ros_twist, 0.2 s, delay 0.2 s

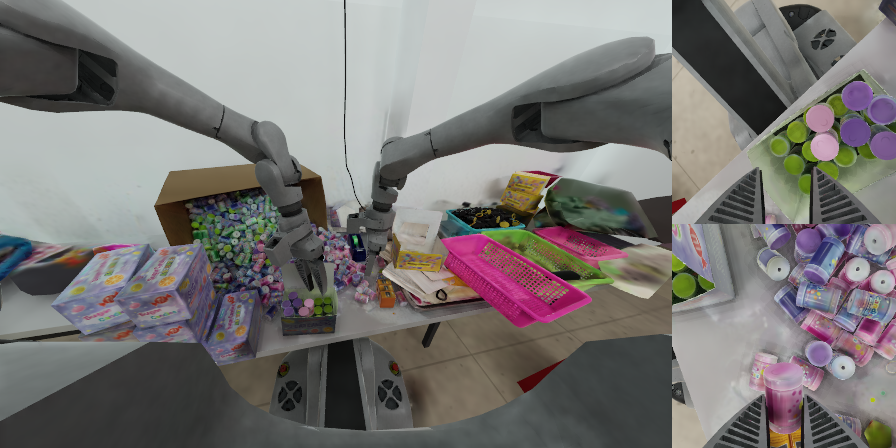R 253 -97 128, -2 8 -100, 98 -18 -4, 27. L 140 74 166, -12 -22 -97, 52 82 -25, 39. Base. Camera -241 24 603, 86 -1 -50, -1 -100 0

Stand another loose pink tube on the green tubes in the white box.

right_twist: {linear: {x: -0.142, y: 0.114, z: 0.129}, angular: {x: 0.82, y: -0.12, z: 0.29}}
right_gripper: {position: 0.024}
left_twist: {linear: {x: 0.024, y: -0.070, z: 0.082}, angular: {x: -0.51, y: 0.33, z: 0.82}}
left_gripper: {position: 0.042}
cmd_vel: {linear: {x: 0.000, y: 0.000}, angular: {z: 0.00}}
